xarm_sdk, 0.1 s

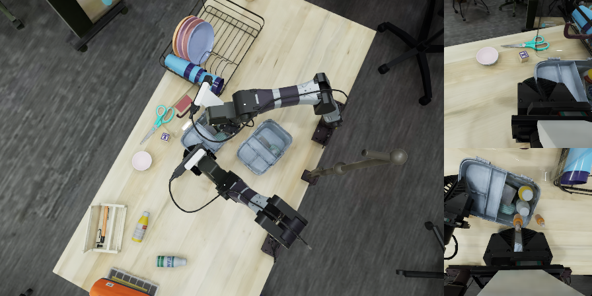R 356 -19 150, 18 0 -98, 8 -100 2, 15. L 458 130 93, 82 -24 -51, -28 -96 0, 4. Camera 239 257 1244, 9 -16 -98, -90 -45 -1
right.set_servo_cartesian([356.4, -18.8, 150.1, 178.9, -10.1, 4.6])
right.set_gripper_position(139)
left.set_servo_cartesian([457.6, 129.8, 92.7, 179.7, -59.1, -16.0])
left.set_gripper_position(34)

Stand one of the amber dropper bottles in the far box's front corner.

right.set_servo_cartesian([360.3, -18.0, 139.4, 180.3, -12.5, 3.9])
right.set_gripper_position(0)
left.set_gripper_position(0)
